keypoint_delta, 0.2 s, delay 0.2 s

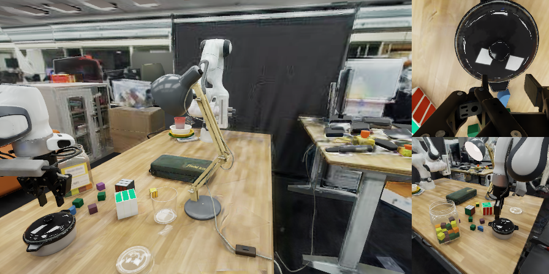R -455 377 517, -1 100 4, -100 -1 1, 48. Camera 493, 0 30 95, 100 -2 0

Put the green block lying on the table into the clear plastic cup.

R491520557499499490508502494
